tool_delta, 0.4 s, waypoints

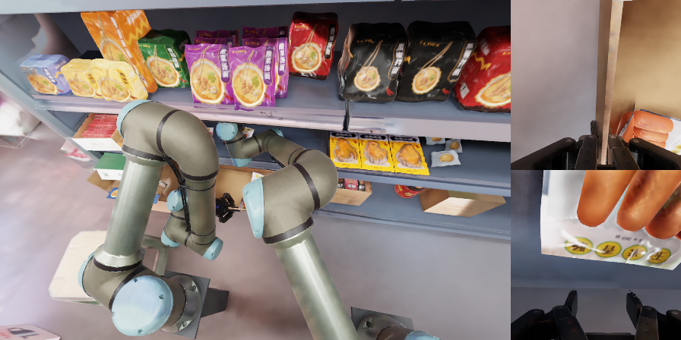R -112 706 757, 12 56 82, -99 0 14, 60. L -164 878 338, 55 81 20, 16 -34 93, 7. Camera 761, -7 85 53, 100 9 0

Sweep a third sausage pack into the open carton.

R497509512500500499499 L501499499500500500493
